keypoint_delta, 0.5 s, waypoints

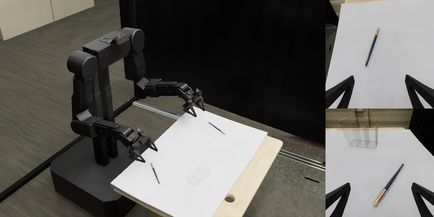R -65 1174 1305, 76 36 -54, -58 0 -81, 99. L 215 1170 1672, 59 61 -52, -66 -1 -75, 80. Base. Camera 1243, 0 56 83, 100 0 0

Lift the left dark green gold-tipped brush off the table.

L569473463449556549440553505 B500500500
